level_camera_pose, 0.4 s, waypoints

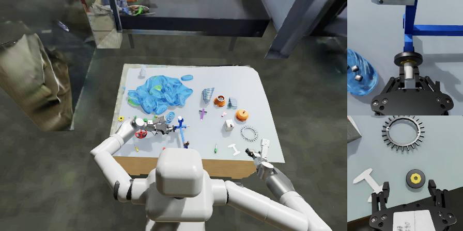R 530 1141 411, 19 70 69, 96 0 -27, 68. L -21 1211 608, 84 52 15, 18 -1 -98, 16. Camera 1243, 1 86 51, 100 -1 0
R632785353519570569596500473068 L495803402584552515518499402016

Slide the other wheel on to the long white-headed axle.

R641790348519570568596500473068 L495803402584552515518499402000
